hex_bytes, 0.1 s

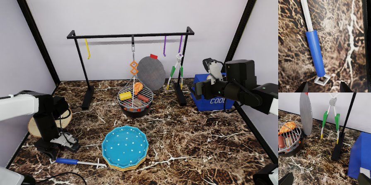R 248 405 521, -35 46 82, 92 0 39, 92. L -338 590 325, 2 97 -23, -28 -22 -94, 46. Camera 659, -1 65 76, 100 2 0

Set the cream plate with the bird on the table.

8008008008008008000007C87E37D587F70272D810
